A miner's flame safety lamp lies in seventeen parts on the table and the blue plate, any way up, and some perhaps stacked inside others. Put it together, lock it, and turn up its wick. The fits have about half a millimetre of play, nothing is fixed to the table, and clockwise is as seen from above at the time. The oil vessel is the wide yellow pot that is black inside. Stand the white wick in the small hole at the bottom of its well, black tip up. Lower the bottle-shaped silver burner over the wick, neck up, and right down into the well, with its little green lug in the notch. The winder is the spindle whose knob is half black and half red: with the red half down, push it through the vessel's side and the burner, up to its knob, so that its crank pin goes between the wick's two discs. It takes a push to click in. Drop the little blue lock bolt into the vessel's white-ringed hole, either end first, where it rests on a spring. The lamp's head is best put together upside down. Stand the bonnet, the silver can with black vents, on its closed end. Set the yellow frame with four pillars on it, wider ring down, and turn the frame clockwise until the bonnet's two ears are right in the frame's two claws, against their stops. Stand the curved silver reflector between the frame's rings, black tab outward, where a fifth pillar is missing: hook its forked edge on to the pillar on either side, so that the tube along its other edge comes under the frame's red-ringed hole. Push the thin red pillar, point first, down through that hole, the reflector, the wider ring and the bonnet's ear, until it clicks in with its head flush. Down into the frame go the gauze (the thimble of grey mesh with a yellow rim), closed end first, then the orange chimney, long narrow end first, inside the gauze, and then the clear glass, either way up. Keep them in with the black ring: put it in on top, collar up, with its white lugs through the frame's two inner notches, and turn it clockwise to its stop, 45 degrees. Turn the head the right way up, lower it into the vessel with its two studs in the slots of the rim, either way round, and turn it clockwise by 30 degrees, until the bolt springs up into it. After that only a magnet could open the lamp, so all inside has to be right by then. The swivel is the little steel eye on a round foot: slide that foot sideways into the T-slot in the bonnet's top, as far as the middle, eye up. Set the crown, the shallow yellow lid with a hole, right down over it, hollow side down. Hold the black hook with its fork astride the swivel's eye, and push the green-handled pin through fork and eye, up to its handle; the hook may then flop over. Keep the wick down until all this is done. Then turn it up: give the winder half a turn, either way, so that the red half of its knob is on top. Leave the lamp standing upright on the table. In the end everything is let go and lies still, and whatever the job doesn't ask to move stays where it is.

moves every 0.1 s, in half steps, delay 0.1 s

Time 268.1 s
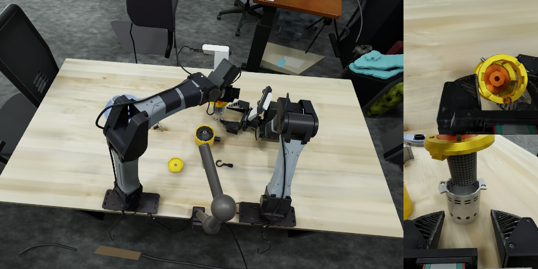C561 R532706394411517542543497590074 L524670396519571567597494478072

R471506510
R477514508492504501500 L500504500
R485514509492506501500
R487514509492506501500
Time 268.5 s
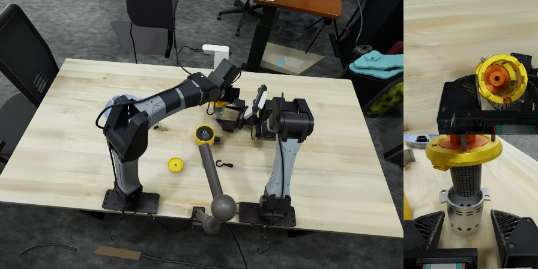C561 R527706395410516541540495591074 L524670396519571567597494478072

R488514507492506501500
R488512507492506501500
R488512505492506501500
R490512505492504501500
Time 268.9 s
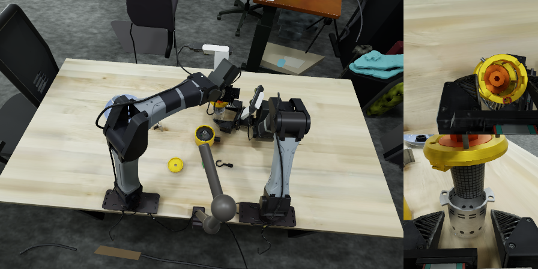C561 R525708395410516541541497591074 L524670396520571567597494478072

R496510504492504501500
R500508506494504498500
R502504506496506498500
R502504506496506498500
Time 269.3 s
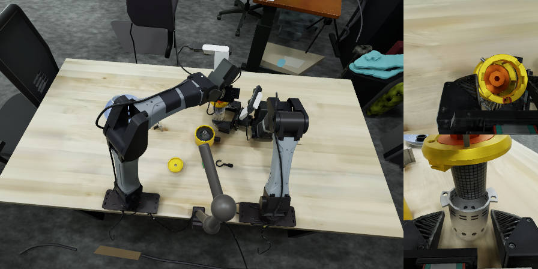C561 R523709395410517540541499591074 L524670396520571567597494478072

R502502504
R502502504
hold
hold
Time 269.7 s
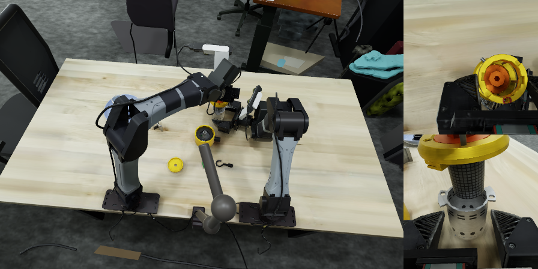C561 R524709396411518542542499591074 L524670396520571567597494478072

hold
R500498498498500500460
R500498498500500500460
R500496498502498500460
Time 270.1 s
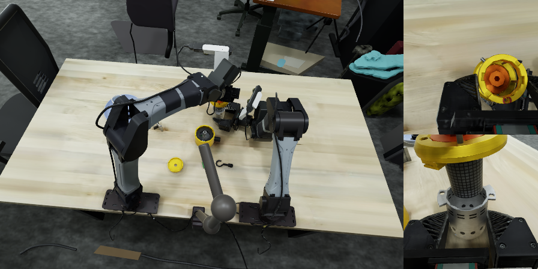C561 R524710396411518542543500590056 L524670396520571567597494478072

R500496498500498500460
R500496498500500500460
R500496498
hold
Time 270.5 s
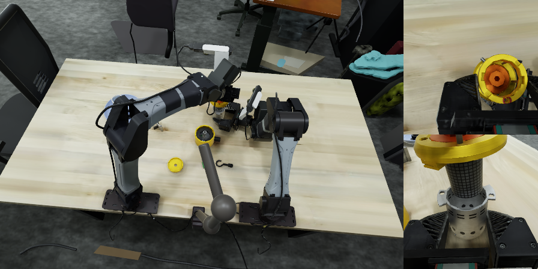C561 R524710396411518542543500590056 L524670396520571567597494478072

hold
hold
hold
hold
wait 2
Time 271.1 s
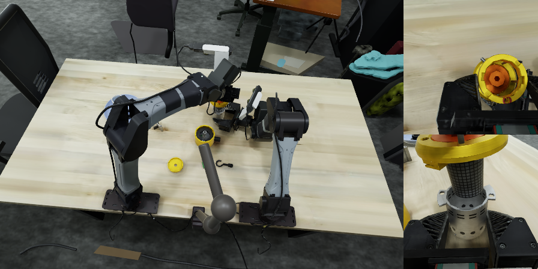C561 R524710396411519542543501590056 L524670396520571567597494478072

L502514500498500502490
L504526502496500504490
L504538504494500506490
L504548504493500509490
L504536502494500506490
L504530504
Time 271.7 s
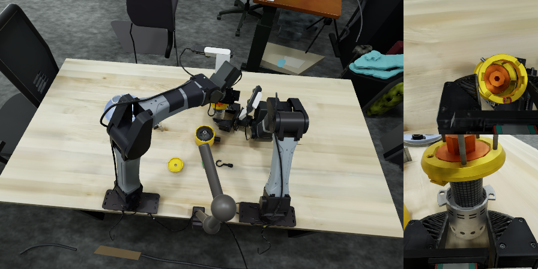C561 R524710396411519542543501590056 L525675396518573566598496478072

L506524504496500502490
L504526502
L504532500494500506490
L502528500496500506490
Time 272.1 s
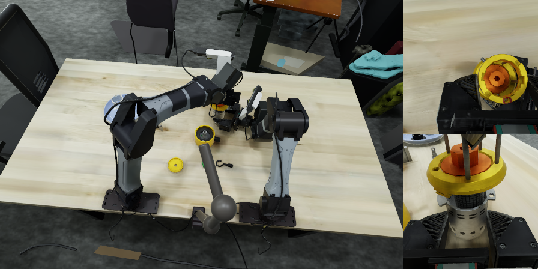C561 R524710396411519542543501590056 L525678397517574565598497478072

L502526502496500504490
L502524500
L502522500496500504490
L500518500
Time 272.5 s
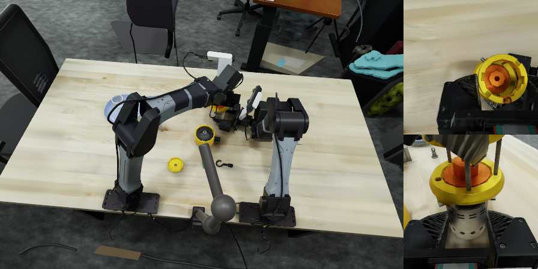C561 R524710396411519542543501590056 L526680397516575564598498478072

L500516498
L500510498
L500506498
L500506498
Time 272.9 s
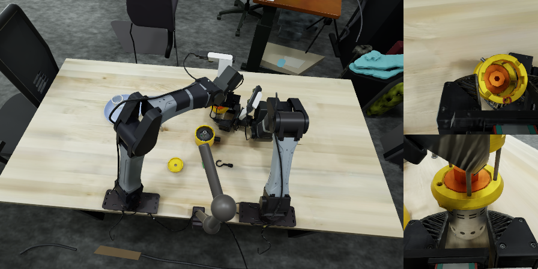C561 R524710396411519542543500590056 L526682397516576563598498478072

L500506498
L502502500
hold
L502496502
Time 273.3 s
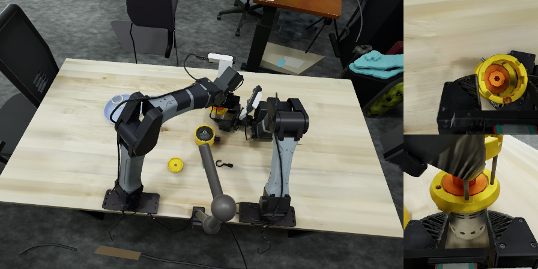C561 R524709396411519542543500590056 L525683396514577562598499478072

L504494502
L504494502
L504494502
L504492502
L502494502
L502496502
hold
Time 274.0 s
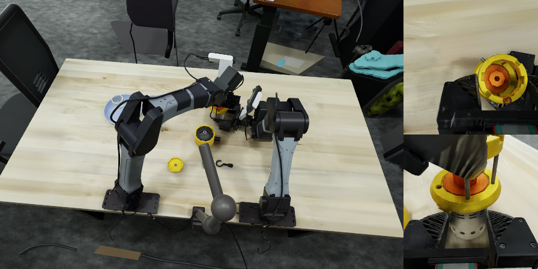C561 R524709396411519542543500590056 L526683397515577562598499478072

hold
L502498500
L504498500
L504498500
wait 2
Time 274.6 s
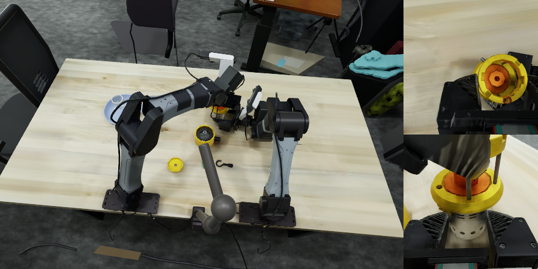C561 R524709396411519542543500590056 L527682397515576563598499478072

L498504500
hold
hold
hold
hold
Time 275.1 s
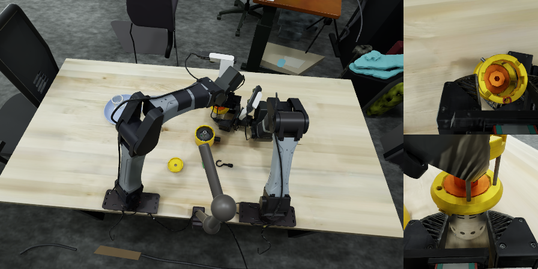C561 R524709396411519542543500590056 L527683397515577563598499478072

hold
L496502502
L494504504
L494506502
L494506502
L494506502
L494506502
L494506502
L494506502
L496506500
L496508498
L496508498
L496508496
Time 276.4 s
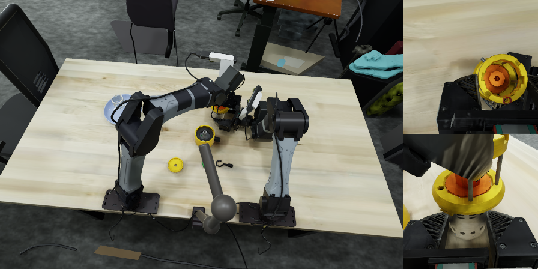C561 R524709396411519542543500590056 L527683397515576563598498478072

L496508496
L498504498
hold
hold
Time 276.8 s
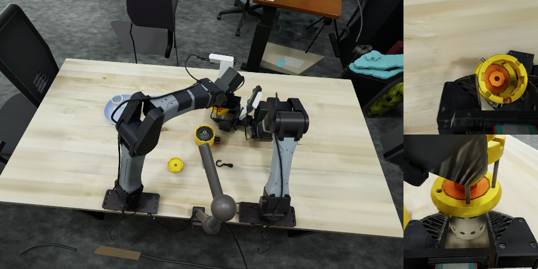C561 R524709396411519542543500590056 L526684396515577562597499478072

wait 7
L498498502
hold
hold
hold
hold
hold
L498500502500500502490
hold
L500504502
L500508502498500504490
L500512500
L500516502
L500518502496500504490
